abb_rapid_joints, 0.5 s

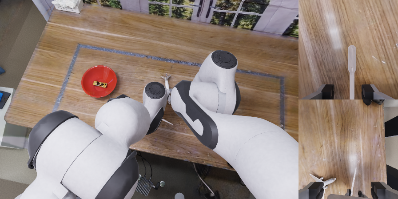R joints 21 5 -5 -131 8 133 151, 491 -101 212, -7 8 -99, -99 10 8, 59. L joints -34 28 8 -134 -12 161 -43, 465 47 35, 0 0 -100, 96 -29 0, 34. Camera 166 11 1022, 35 7 -94, 19 -98 0
T_ROB_R: MoveAbsJ [20.9,5.5,-5.2,-131.2,8.5,133.5,150.6], vmax, fine, tool0;
T_ROB_R: g_MoveTo 59.1;
T_ROB_L: MoveAbsJ [-33.6,28.1,8.2,-133.7,-12.1,161.3,-43.1], vmax, fine, tool0;
T_ROB_L: g_MoveTo 34.0;

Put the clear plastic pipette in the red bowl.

T_ROB_R: g_MoveTo 59.8;
T_ROB_L: MoveAbsJ [-32.1,31.6,6.9,-131.6,-13.0,162.7,-42.0], vmax, fine, tool0;
T_ROB_L: g_MoveTo 35.9;
